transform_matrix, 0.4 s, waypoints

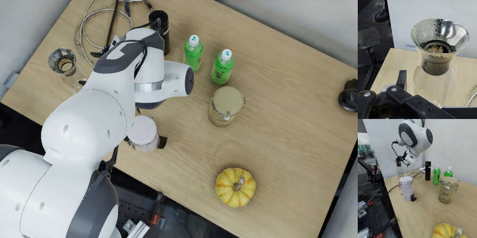R 458 195 253, -5 91 -42, 100 5 0, 88. Camera 181 -193 1230, 23 8 -97, 35 -94 0
matrix: -0.019 0.999 -0.047 0.458 0.422 0.050 0.905 0.195 0.906 -0.003 -0.423 0.253; gripper: 0.088

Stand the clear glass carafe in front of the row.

matrix: -0.025 0.998 -0.055 0.452 0.421 0.061 0.905 0.275 0.907 -0.001 -0.422 0.198
